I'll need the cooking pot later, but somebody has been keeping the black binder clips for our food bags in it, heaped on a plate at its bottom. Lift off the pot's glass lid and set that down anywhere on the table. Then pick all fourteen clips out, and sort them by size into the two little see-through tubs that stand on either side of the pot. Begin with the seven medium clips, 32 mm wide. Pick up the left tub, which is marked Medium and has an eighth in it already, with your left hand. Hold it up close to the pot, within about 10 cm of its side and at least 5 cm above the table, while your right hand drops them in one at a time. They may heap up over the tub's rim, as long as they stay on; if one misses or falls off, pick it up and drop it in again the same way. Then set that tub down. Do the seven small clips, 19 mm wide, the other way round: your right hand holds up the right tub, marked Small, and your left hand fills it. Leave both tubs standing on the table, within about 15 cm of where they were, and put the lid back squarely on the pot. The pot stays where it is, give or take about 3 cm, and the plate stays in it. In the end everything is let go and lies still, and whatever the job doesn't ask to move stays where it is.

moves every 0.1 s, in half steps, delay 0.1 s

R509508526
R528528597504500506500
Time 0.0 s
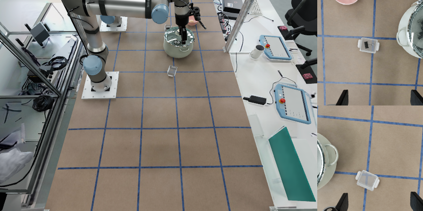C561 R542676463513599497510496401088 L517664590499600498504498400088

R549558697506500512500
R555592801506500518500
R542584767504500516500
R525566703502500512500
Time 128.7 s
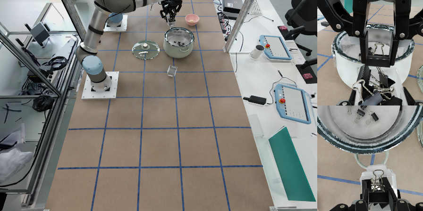C561 R532706573500600500403500477031 L531718575526546415405500470064

R477502545500454500490
R485502528500470500490
R490500516500482500490
R494500508500490500490
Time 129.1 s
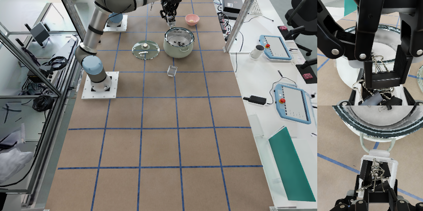C561 R529706579500600500410500457031 L531718575526546415405500470064

R498500504
hold
hold
hold
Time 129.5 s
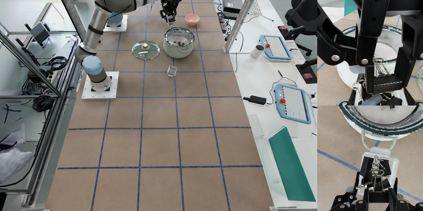C561 R529706580500600500411500454031 L531718575526546415405500470064

R500498500500500500514
R500498500500502500509
R500496500500502500509
R500496500500502500509
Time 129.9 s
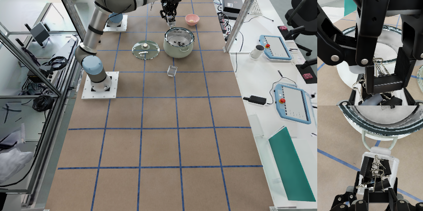C561 R529706580500600500411500453031 L531718575526546415405500470064

R500480500500502500508
R500466498
R500468498
R500474500
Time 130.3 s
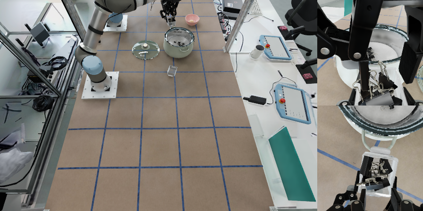C561 R528705580500600500411500454040 L531718575526546415405500470064

R500482500
R500488500
R500492500
R500494500
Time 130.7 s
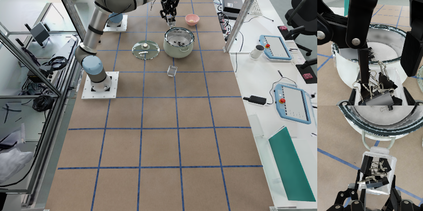C561 R528702580500600500411500454040 L531718575526546415405500470064

R500496500
R500496500
hold
hold
hold
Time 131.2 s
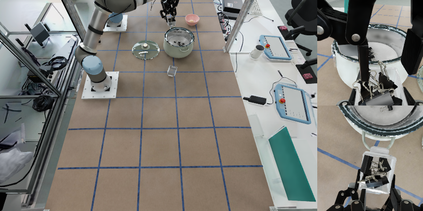C561 R528702580500600500411500454040 L531718575526546415405500470064

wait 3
R502502496502494500500 L496500510
R502502492504488498500 L493500522
R506502486510476496500 L491500532
R508502480514466494500 L489500540
R509500474518456492500 L487500542
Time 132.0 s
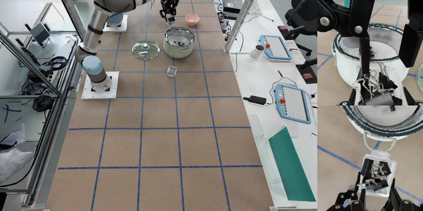C561 R529702579501600502413502450040 L530718577526545415405500470064

R511500470520450490500 L487500544
R513500468522446487500 L487508542
R513500466524444483500 L489516538500502500490
R513502464524442481500 L493526530
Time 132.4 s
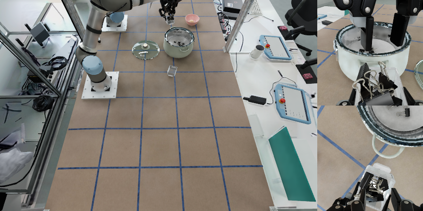C561 R530702576504599511425510435040 L529719582526545415405500470064

R513502464524442479500 L495534522500504500490
R513502464521440477500 L496540514500506500490
R513500464521442477500 L498544510500506500490
R513500464521442475500 L498546506500506500490
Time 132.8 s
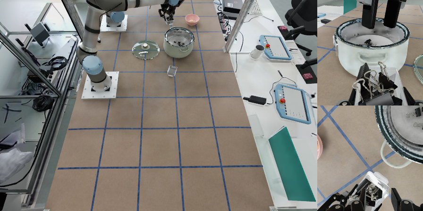C561 R532702572508597522444522420040 L528722585525545414404500472064

R513500464521442473500 L498548504500506500490
R513500464519442472500 L500548504500506500490
R513500464519444470500 L500548504500506500490
R513500464519444470500 L500548504500506500490
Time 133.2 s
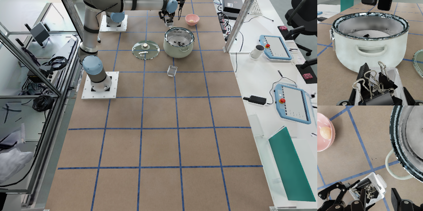C561 R533702568512594533467535412040 L528728585523545414403500474064

R513500464517444468500 L500548504500506500490
R513500464517446466500 L500548504500506500490
R513500464517446464500 L500548504500506500490
R513500464517448462500 L500548504
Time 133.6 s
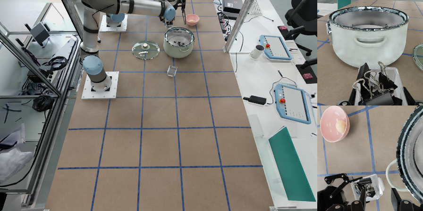C561 R535701563515589543493544410040 L528733585521545413403499476064

R513500464517448462500 L500548502500506500490
R513500464515450460500 L500548502
R513500464515450458500 L500548502
R513500464515452458500 L500548502
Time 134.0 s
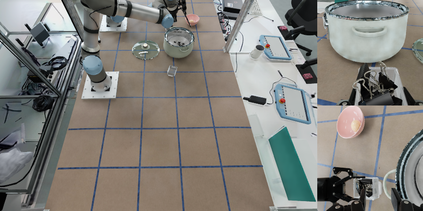C561 R537701559519583552520549415040 L528739586519545413402499479064

R513500462515452456500 L500548500
R511500462513454454500 L500544500
R511498462513454454500 L500540500
R511498464513456452500 L498534500
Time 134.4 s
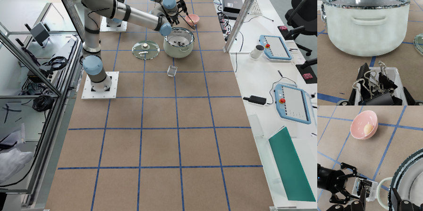C561 R538701555522576561545548425040 L528744586518545413402500479064

R511498464513456450500 L498530498
R513498464513458450500 L498522498
R513500464511460448500 L498516498
R513500464511462448500 L498512498
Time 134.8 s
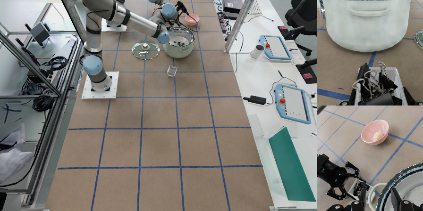C561 R540700551525567570567540438040 L528748586518545413402500479064

R513504462511462446500 L498508498
R509504472507472460540 L498504500500502500524
R506504480505482472540 L498504500500502500524
R504504488504490484540 L498502500500502500524
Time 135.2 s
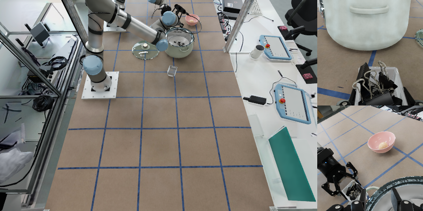C561 R541700547527559576583527450040 L528749586518545413402500479064

R502504494502494492540 L500502500500502500524
R500504496500498496536 L500500500500500500518
R500506498500498500521
R500506498500500500507
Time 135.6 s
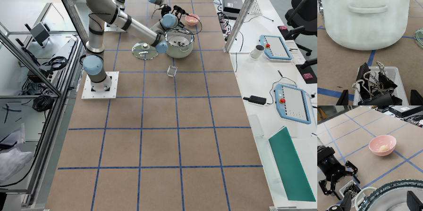C561 R542700546528557578585522453080 L528749586518545413402500480088

R500504500500500500507
hold
hold
hold
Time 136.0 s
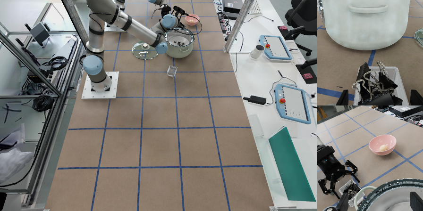C561 R542701546528557578586522453087 L528749586518545413402500480088

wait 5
R507476478502492486500 L498466516
R515454458505484474500 L495434532
R523426437507478462500 L493390540
R526406423507476456500 L493356542
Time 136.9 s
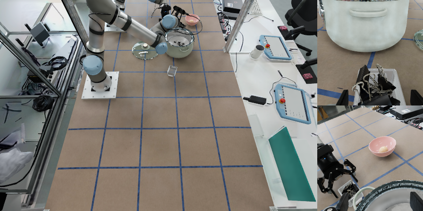C561 R543699544528555579588519456087 L527746587518545412402499480088

R524392425507478460500 L493332538
R522386433505482464500 L493318534
R515410452503488474500 L493358524
R511434470504492484500 L494402516
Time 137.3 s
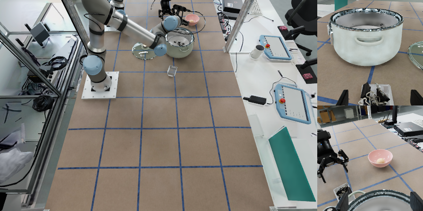C561 R545687535529548583593505464087 L527727592518545413402499480088

R506460482502496490500 L496444510
R504478490 L498472506
R502488496 L500486504
R502492498 L500494502
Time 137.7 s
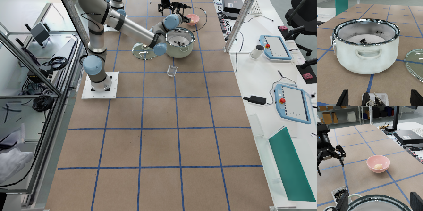C561 R546681533529546584594501467087 L526718593518545413402499480088

R500496498
hold
hold
hold
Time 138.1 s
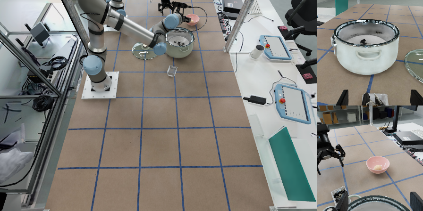C561 R546681532530545584594500467087 L526717593518545413402500480088

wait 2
R502508496
R506520480498500502500
R513538456494500502500
R518564426492500502500
R522590395490500502500
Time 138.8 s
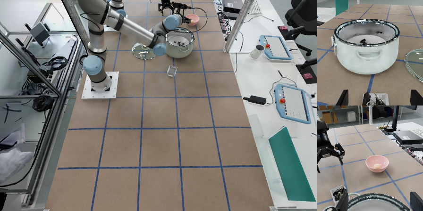C561 R547682530530546584594500467087 L526718594518545413402500480088

R521612365488500504500
R516630342486500504500
R508642322488500504500
R496650308488500506500
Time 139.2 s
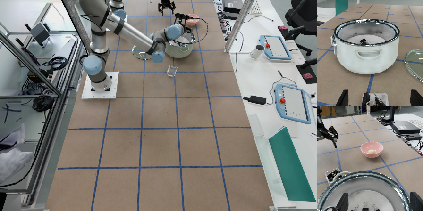C561 R550694515529551581594499467087 L526718594518545413402500480088

R479652300492498506500
R463652301496498506500
R447646305
R434636315504498502500
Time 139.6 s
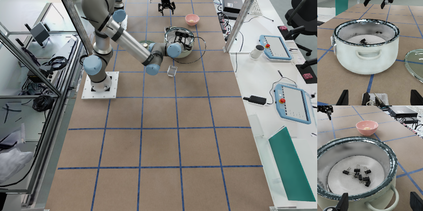C561 R548712492528555579594500467087 L526718593518545413402500480088

R424624328506498500500
R418610346510498500500
R415596364512500498500
R417580384514500496500
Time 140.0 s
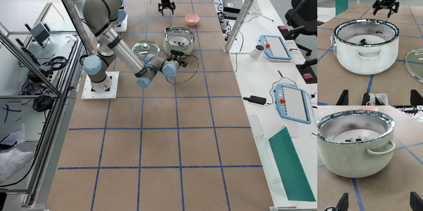C561 R540727470527553580595501468087 L526718593518545413402500480088

R422566404514502496500
R432552422514502494500
R445538441512502494500
R459526459508502496500
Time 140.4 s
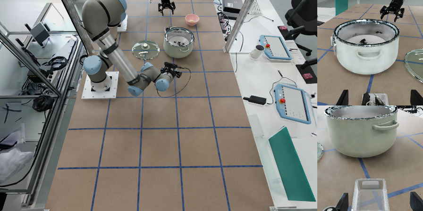C561 R531736458528548583595500468087 L526718593518545413402500480088

R473516475506502498500
R484510486
R492506494
R496504498
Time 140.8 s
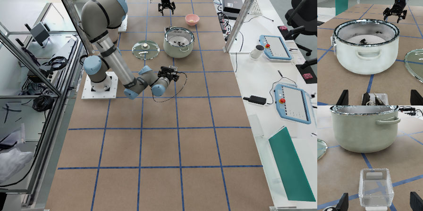C561 R527738454530546584594500467087 L526718593518545413402500480088

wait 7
R504506506
R513524524
R523544547
R530560571
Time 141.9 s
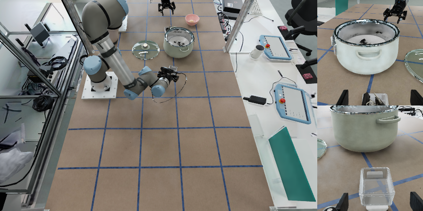C561 R527739455530545584594500467087 L526718593518545413402500480088

R528566583
R522556576
R515540556
R509524536
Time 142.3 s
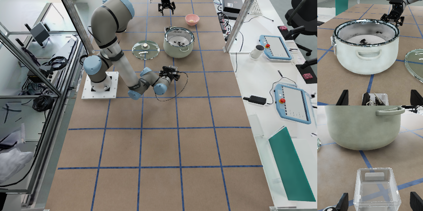C561 R530747463530545584594500467087 L526718593518545413402500480088

R504512520
R502506510
R500502506
hold
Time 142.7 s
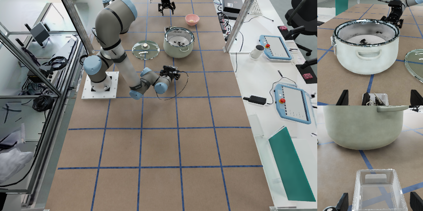C561 R531749466530545584594500467087 L526718593518545413402500480088

hold
hold
hold
hold
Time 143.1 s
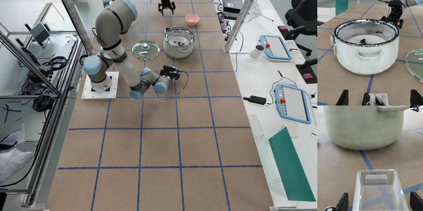C561 R531749467530545584594500467087 L526718593518545413402500480088

hold
R500500498500500500460 L500500500500500500460
R500500498500500500460 L500500500500500500460
R500500498500500500460 L500500500500500500460
hold
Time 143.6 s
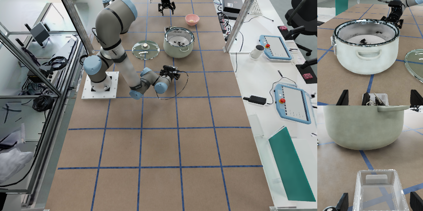C561 R531749467530545584594501467082 L526718593518545413402500480080

R502500498500500500460 L500500500500500500460
R502500500500500500460 L500500500500500500474
R502500500500500500460 L500500500500500500484
R502500500498500500460 L500500500500500500485
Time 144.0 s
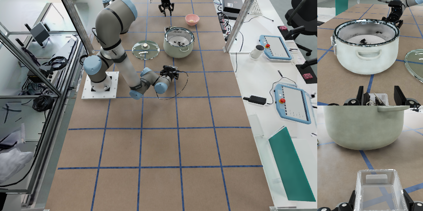C561 R531749467530545584594501467064 L526718593518545413402500480041

hold
hold
hold
hold
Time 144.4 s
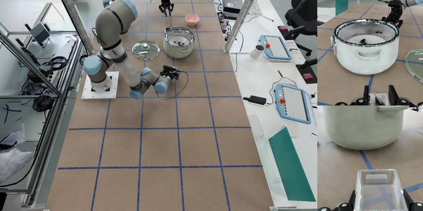C561 R531749467530546584594500466064 L526718593518545413402500480032

hold
hold
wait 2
R498480500 L504488490504494512500
R498462502 L505478478507490522500
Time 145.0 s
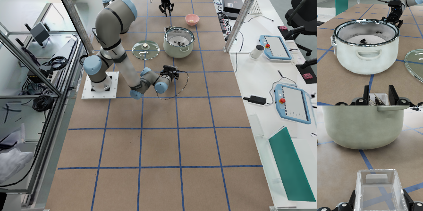C561 R531749467530546584594500467064 L526718593518545413402499480032

R500434514502496500490 L513460458511482536500
R505412524500492500490 L519446440513476544500
R509396538500488500490 L522434423515470550500
R511386548500484498490 L526426413517468554500
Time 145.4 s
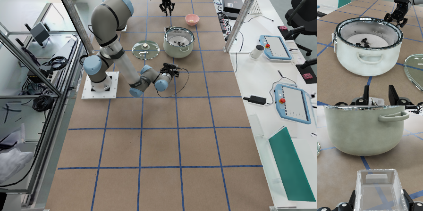C561 R531743468528546584595501468064 L527714589517551416404488473032

R513384556500482498490 L528422409517464554500
R513382560500482498490 L528422407519464554500
R511402558502486500490 L524432419519462554500
R511422554500490500490 L520442432519460552500
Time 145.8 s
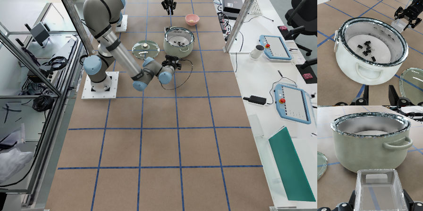C561 R533729474523546586597500474064 L530705579516561422414470459032

R509446544500494500490 L515460450515466542500
R507464534 L511472464513472532500
R507476524 L507484476509478524500
R504484518 L506490482506482518500
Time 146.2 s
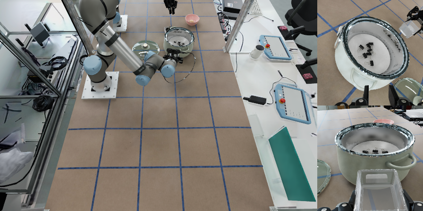C561 R534722480520546587597500478064 L532700572514568429428458445032

R504488514 L504494486506486514500
R504490512 L504496488506488512500
R504492510 L502496490504492510500
R504492508 L502496492504494508500
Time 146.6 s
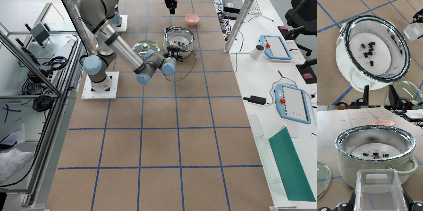C561 R534720481520546587598500478064 L533699570514571431434455440032

R504494508 L502498494502494506500
R504494506 L502498496502496506500
R504494506 L502500496502496504500
R502494506 L502500496
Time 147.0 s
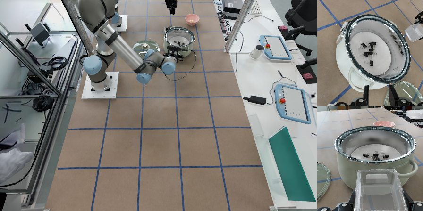C561 R534720482520546587598500478064 L533698569514573433437454437032

R502494508 L502500496502496504500
R502494508
R502494508 L502500498500496504500
R502494508 L500500498
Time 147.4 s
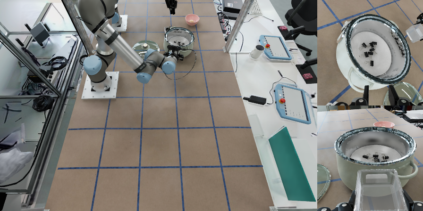C561 R535719483520546587598500478064 L533698569514573434439454436032

R502494506 L500500498500496504500
R502494506 L500500498
R502496504
R502496504
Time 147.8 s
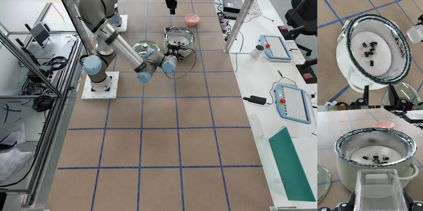C561 R535718484520546587598500478064 L533698569514574434441453435032

R502496502
hold
hold
hold
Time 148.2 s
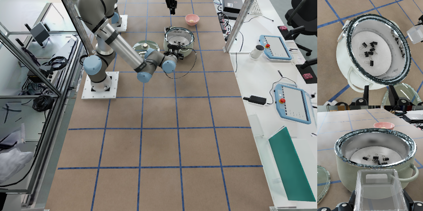C561 R535718484520546587598500478064 L533698568514574434441452435032

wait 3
L500500498
L502502496502498504500
L504506492504494510500
L506510488508490518500
L508516482511486524500
L509520478515480530500
